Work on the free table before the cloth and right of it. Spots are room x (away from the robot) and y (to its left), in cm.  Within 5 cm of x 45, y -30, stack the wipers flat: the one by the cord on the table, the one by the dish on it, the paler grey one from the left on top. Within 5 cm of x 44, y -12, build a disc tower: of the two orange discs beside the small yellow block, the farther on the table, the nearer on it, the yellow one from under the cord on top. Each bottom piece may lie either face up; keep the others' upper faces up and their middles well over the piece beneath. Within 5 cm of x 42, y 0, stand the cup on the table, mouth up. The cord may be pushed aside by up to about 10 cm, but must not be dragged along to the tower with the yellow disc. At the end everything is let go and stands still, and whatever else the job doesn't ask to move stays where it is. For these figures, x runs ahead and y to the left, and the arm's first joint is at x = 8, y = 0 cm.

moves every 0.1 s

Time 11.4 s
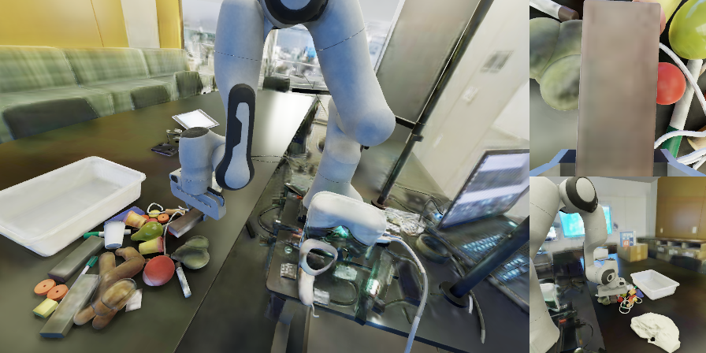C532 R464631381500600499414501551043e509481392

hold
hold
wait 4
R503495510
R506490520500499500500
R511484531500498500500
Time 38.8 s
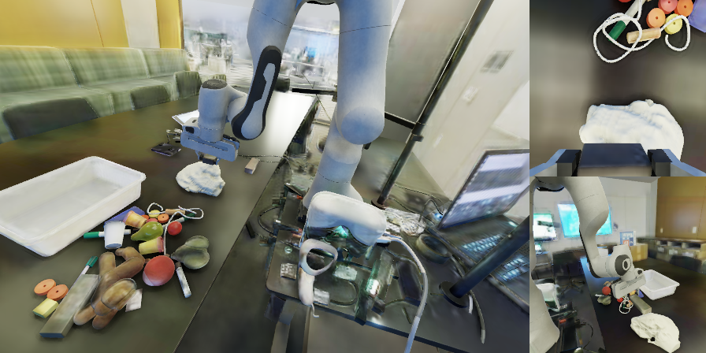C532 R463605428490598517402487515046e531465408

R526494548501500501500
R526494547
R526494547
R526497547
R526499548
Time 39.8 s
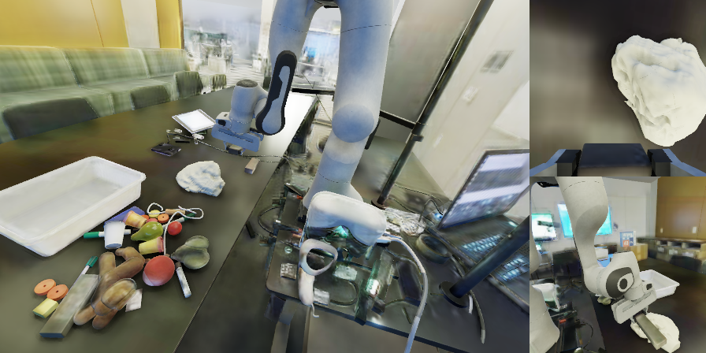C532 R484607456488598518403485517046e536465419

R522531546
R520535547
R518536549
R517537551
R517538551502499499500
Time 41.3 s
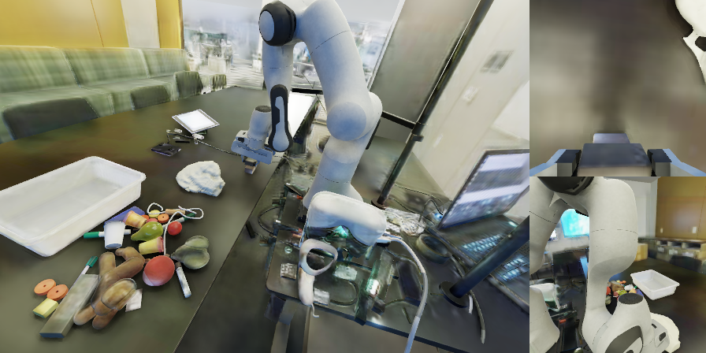C532 R500632479488598515403485519046e520488440

R500519520504498499500
R500518520504499499500e486521505
R499517520504499499500
R498517520505498499500
R497515518504498499500
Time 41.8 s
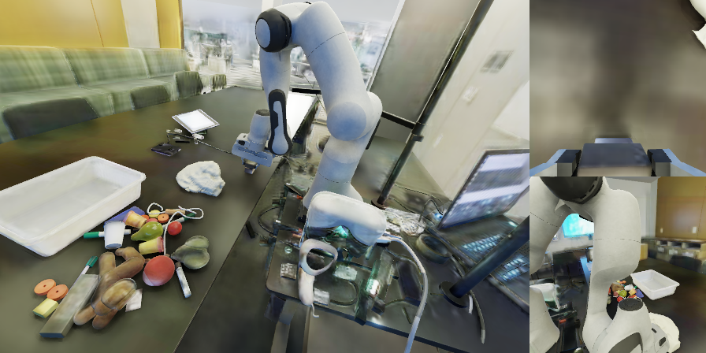C532 R501636480488598515403485519046e518492442

R497513518504498499500
R497510518504498499500
R497508518504499499500
R497508518504499499500
R498508517504499499500
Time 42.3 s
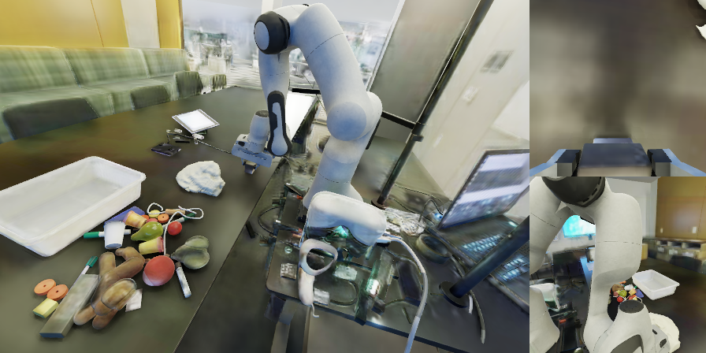C532 R501637481488598515403485519046e517493442

R498507515504499499500
R499506510503499499500
R500504506
R500501502
hold
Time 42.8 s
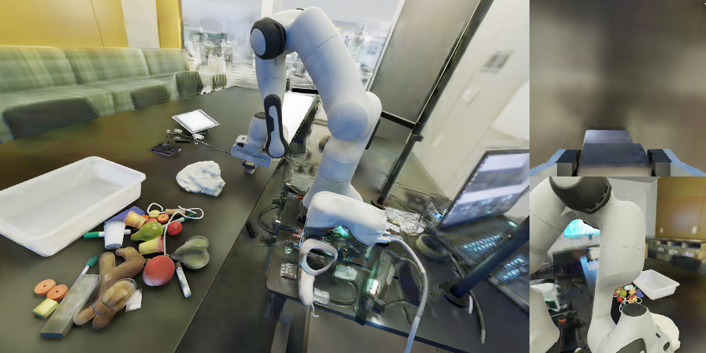C532 R500639484489598518403485517046e515496442

R501498500
R502498500
R502498500
R501498499
R501499499
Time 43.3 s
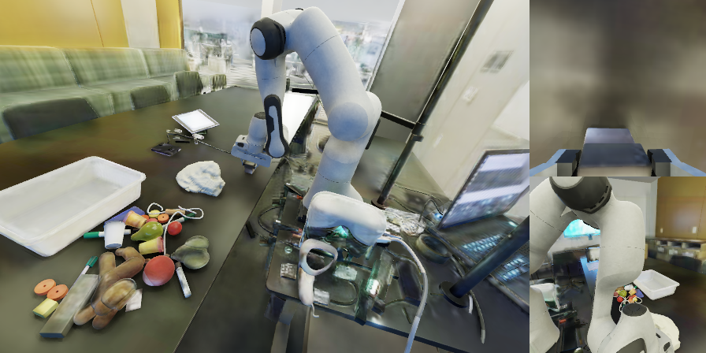C532 R500639484489598519403486517046e515496442

R501499498
R501499498
R501499498
R501499498499500500526
R501499498499500500526
R500499498499500500518
R500498499
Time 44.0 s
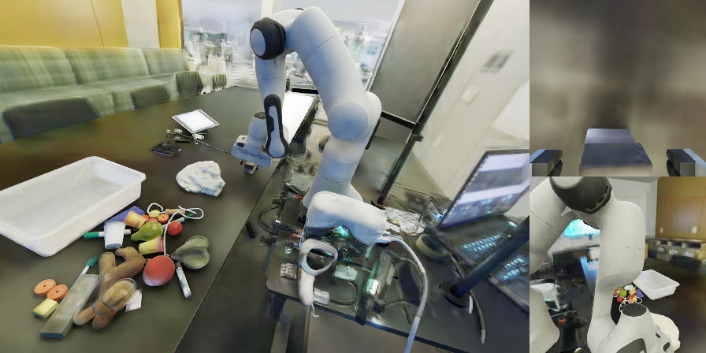C532 R500639484489598519403486517072e515496442

hold
hold
R500498499
R500498500
R500497500
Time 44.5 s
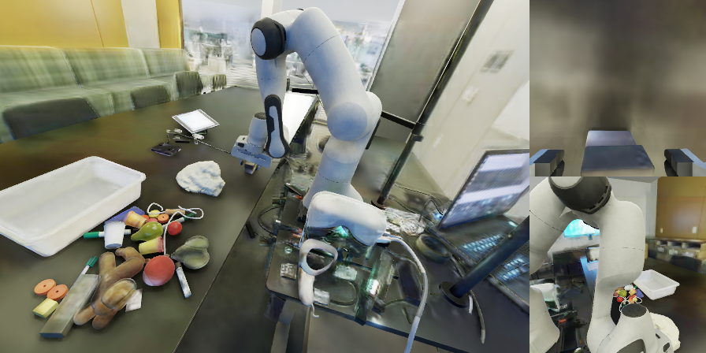C532 R500640484489598518403485518070e515496443

R499497500
R499497500
hold
hold
hold
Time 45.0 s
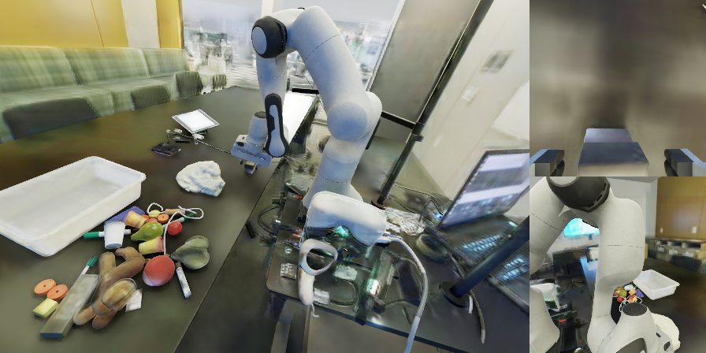C532 R500639484489598518403486517070e516495442

hold
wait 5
R501489499
R501477498
R497461487
R492449475
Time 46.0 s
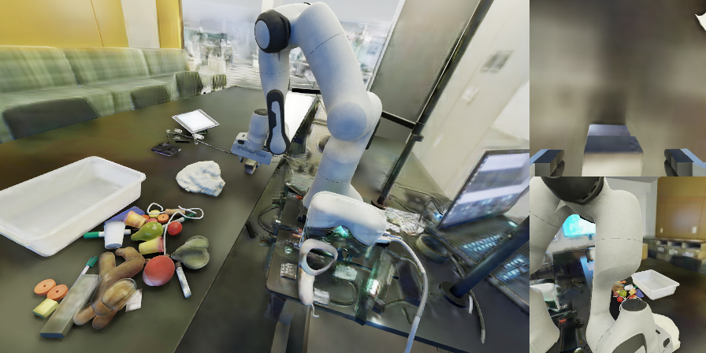C532 R500634483489598518402486516070e519490440

R483446459499501500500
R477449447
R476457445498501498500
R478464449
R481470455
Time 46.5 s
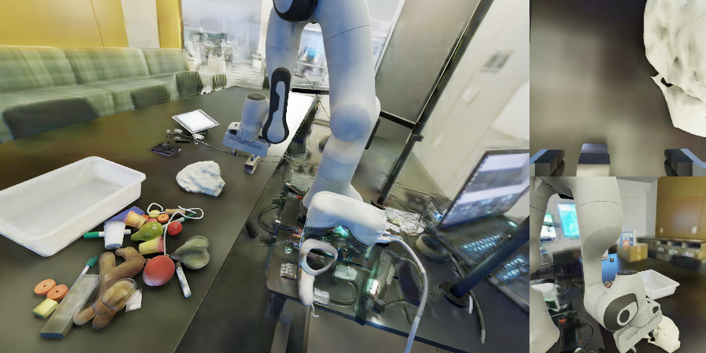C532 R492618467490598516402488514070e528473428

R483473461
R483477461499503500495
R481480460499503499495
R480483458498503499491
R479485457498503500500
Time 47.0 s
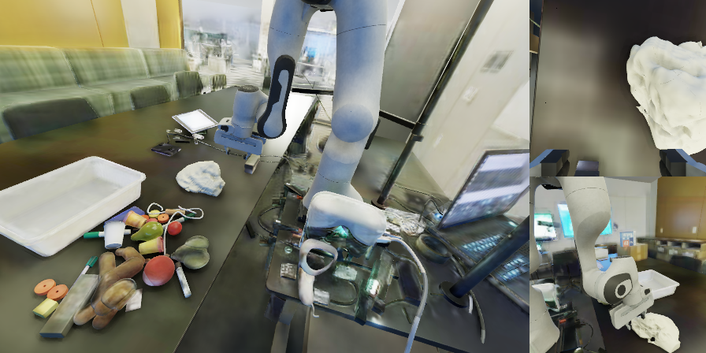C532 R485610452491599515401489512060e534466420

R478489456498503500500
R479492456498504500500
R478496456498504500500
R477500455498504500500
R477503455499504499500
